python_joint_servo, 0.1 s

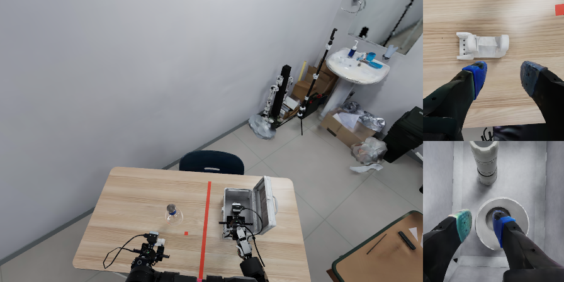R joints 14 23 -25 81 27 -18 -48, 364 -159 94, 59 1 -81, 3 -100 0, 21. L joints 36 -18 -10 116 -20 -6 45, 198 216 106, 57 -5 -82, -9 -100 -1, 35. Camera -47 -59 1242, 63 4 -78, 7 -100 1
right.servo_j([0.243, 0.393, -0.442, 1.420, 0.468, -0.316, -0.836])
right.gripper.move(0.021)
left.servo_j([0.620, -0.322, -0.174, 2.024, -0.347, -0.102, 0.781])
left.gripper.move(0.035)

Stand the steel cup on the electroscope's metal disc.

right.servo_j([0.243, 0.377, -0.447, 1.369, 0.473, -0.299, -0.808])
right.gripper.move(0.020)
left.gripper.move(0.034)
